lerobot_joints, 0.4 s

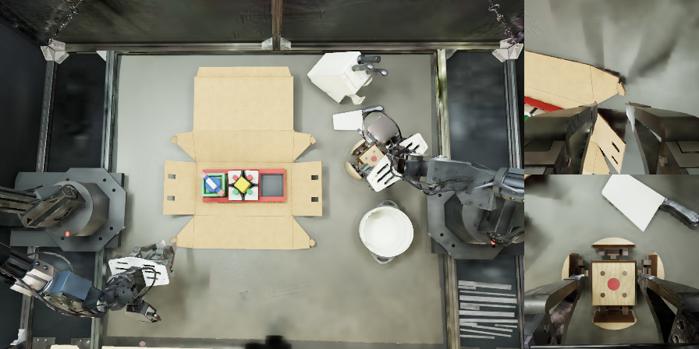R joints -23 -14 61 -27 24 49, 133 -238 35, 28 26 -92, 66 -75 -1, 64. L joints -50 -6 54 37 55 13, -84 250 54, 37 -31 -87, -2 94 -35, 27. Camera 4 4 860, 10 3 -99, 2 -100 -3
{"right_j1.pos": -23.3, "right_j2.pos": -14.1, "right_j3.pos": 61.1, "right_j4.pos": -27.0, "right_j5.pos": 24.3, "right_j6.pos": 48.8, "right_grip.pos": 98, "left_j1.pos": -50.4, "left_j2.pos": -6.1, "left_j3.pos": 54.0, "left_j4.pos": 36.8, "left_j5.pos": 55.2, "left_j6.pos": 12.5, "left_grip.pos": 42}

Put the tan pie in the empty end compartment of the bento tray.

{"right_j1.pos": -23.3, "right_j2.pos": -14.2, "right_j3.pos": 61.5, "right_j4.pos": -27.0, "right_j5.pos": 24.5, "right_j6.pos": 49.1, "right_grip.pos": 100, "left_j1.pos": -50.4, "left_j2.pos": -6.1, "left_j3.pos": 54.0, "left_j4.pos": 36.8, "left_j5.pos": 55.2, "left_j6.pos": 12.5, "left_grip.pos": 43}
